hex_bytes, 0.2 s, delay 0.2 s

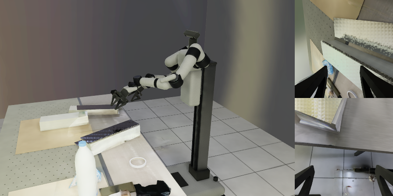R -141 779 2147, -73 67 -13, -37 -22 90, 89. L -222 681 1704, -57 65 -50, 48 76 43, 45. Base. Camera 868, 0 34 94, 100 0 0

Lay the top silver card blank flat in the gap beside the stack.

80080080080080080001E80F8BF8DC7057EF8047F2800800800
